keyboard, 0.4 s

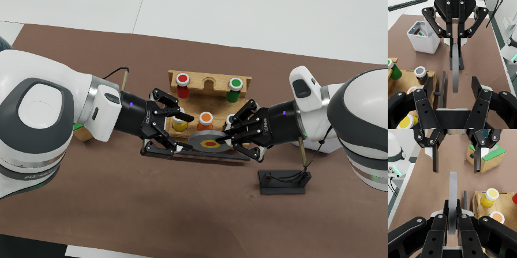R 69 489 209, -79 61 3, 4 1 100, 11. L -3 488 219, 84 55 -5, -5 -1 -100, 66. Camera 777, 1 91 42, 100 -1 0

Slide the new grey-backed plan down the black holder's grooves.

R> d43 r4 w13 k16 e18 l5 x11 L> a66 f34 w46 k4 q5 j13 x1
